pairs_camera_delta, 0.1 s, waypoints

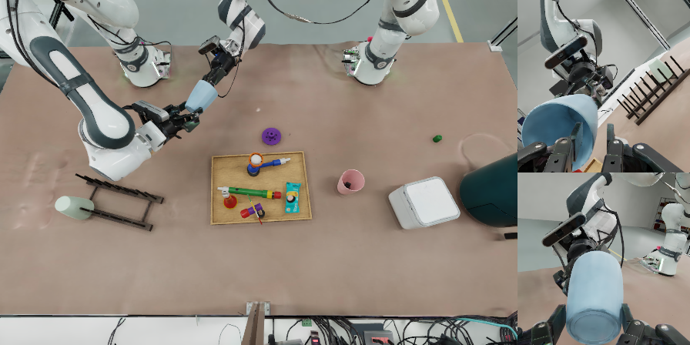R -222 -220 830, 56 -64 53, 83 41 -38, 60. L -203 -293 880, -47 83 -30, -65 -10 75, 27. Camera 933, -2 -34 -94

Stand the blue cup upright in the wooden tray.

R: position x=+0 y=+0 z=+0 rotation rx=-0.1 ry=-0.2 rz=-0.1 grip=-41 | L: position x=-2 y=+3 z=+0 rotation rx=-0.2 ry=+0.9 rz=+0.1 grip=-1
